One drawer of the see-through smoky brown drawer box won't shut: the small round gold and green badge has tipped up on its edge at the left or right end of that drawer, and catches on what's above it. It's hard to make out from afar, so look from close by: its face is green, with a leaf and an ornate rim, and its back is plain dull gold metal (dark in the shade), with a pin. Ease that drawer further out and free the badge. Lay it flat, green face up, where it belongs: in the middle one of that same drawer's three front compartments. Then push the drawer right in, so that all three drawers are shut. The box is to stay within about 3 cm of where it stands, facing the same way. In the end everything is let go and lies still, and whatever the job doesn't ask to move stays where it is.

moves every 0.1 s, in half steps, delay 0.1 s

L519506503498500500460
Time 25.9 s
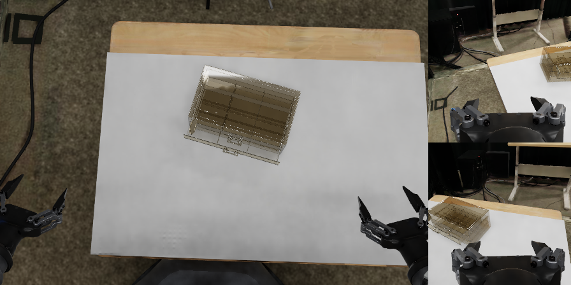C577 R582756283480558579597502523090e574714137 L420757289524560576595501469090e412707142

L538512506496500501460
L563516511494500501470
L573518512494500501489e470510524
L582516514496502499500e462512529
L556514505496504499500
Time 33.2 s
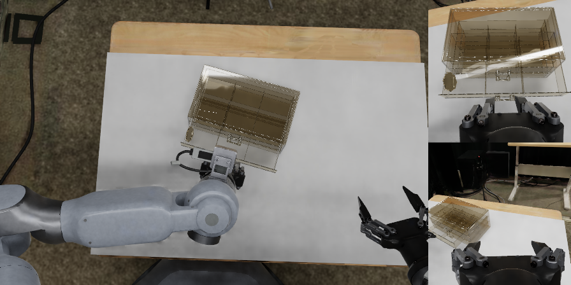C577 R582756283480558579597502523090e574714137 L509795305513588545596500473036e410727264

L495500485
L496500487
L496500487
L498500490
L499500494e498486514
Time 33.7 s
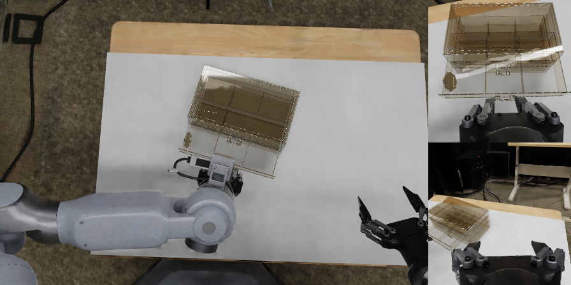C577 R582756283480558579597502523090e574714137 L508795302513588545596500473036e409725265

L499500496500500500515e501486516
L500500498500502500515
L500500498500502500512
hold
hold
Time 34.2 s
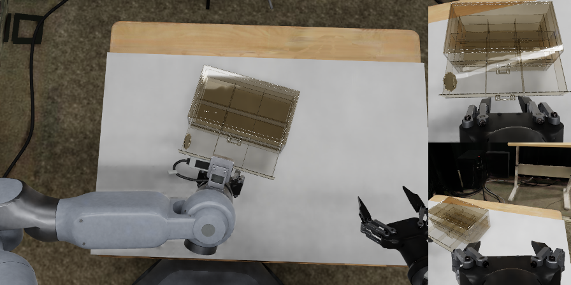C577 R582756283480558579597502523090e574714137 L508795302513588545596500472049e409723266

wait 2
L499490496500496500500
L496480490500492500500
L496470490498482498500
L493468493496474499500
L492474503496468499500e535394608
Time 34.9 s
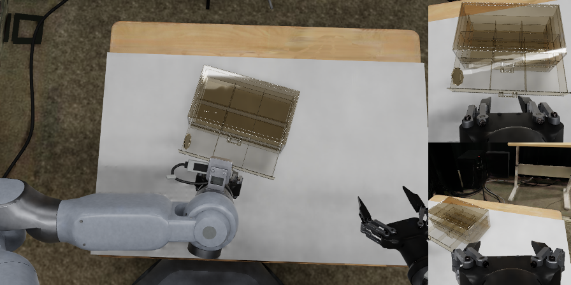C577 R582756283480558579597502523090e574714137 L506792299508589544598500482049e411722268

L484476523498470502500
L480482526498468502500
L479484522496466501500e536418557
L483484521496466501500e534426547
L482484523496466503500
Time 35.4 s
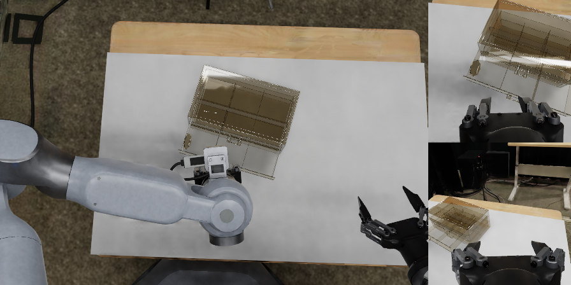C577 R582756283480558579597502523090e574714137 L502787302496592539599499513049e419700287

L483488519494468501500
L485490519491466497500
L488494522491466495495e502474510
L486496525489466494495e497476507
L484498525489466494500
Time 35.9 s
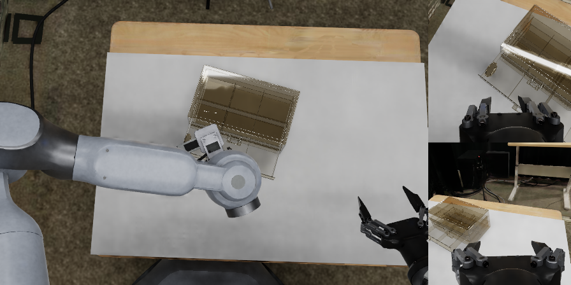C577 R582756283480558579597502523090e574714137 L498786305487595528591500542047e421692291

L484498525489464494500
L487500520489466494500
L485502521489466494500
L485502519487464494500
L485502519487464494500
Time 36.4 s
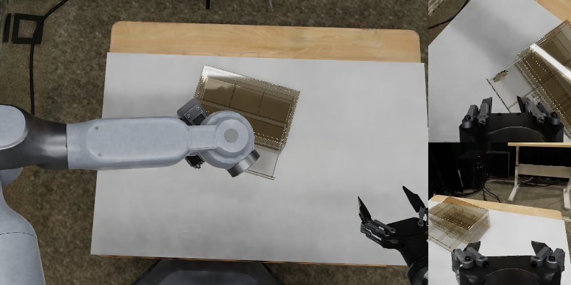C577 R582756283480558579597502523090e574714137 L494786310485598514575502566045e418693290

L485502521487466494500
L485502521487466494500
L485502521489464494500
L487502517489468494500
L490502512491478495500
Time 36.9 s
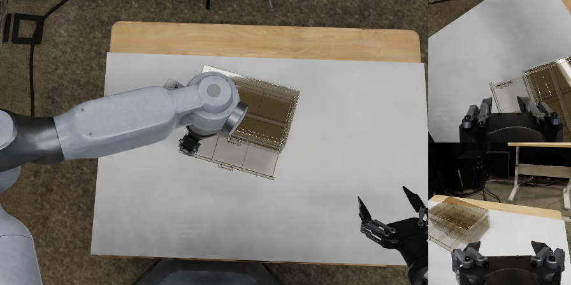C577 R582756283480558579597502523090e574714137 L490786314488599499552507585045e415696288

L492500510493482497500
L493500507493482497500
L492500510493482497500
L493502509493484497500
L493502509493484497500
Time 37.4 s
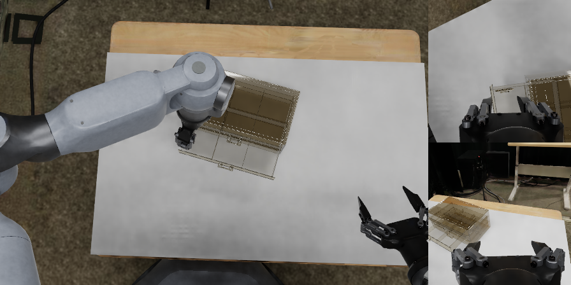C577 R582756283480558579597502523090e574714137 L488786316492599491539511592045e413697286

L493500507493484497500
L496500503496490499500
hold
hold
hold
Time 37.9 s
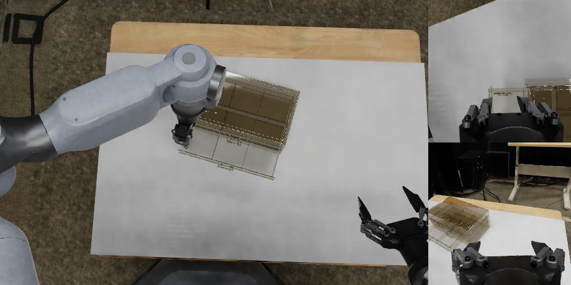C577 R582756283480558579597502523090e574714137 L487787317495599489531512594045e412698285

L502506498498500502500
L502512498499502504500
L499524496497502507500
L497530496495502509500
L495530497497502509500
L495524497
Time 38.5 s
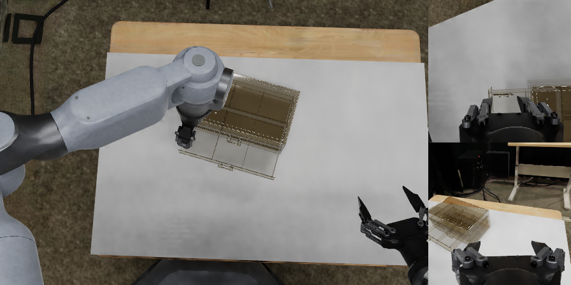C577 R582756283480558579597502523090e574714137 L487791317490599487532516593045e416699287

L496520499
L498520498
L498516498
L498512498
L498506498500502500494e501514494
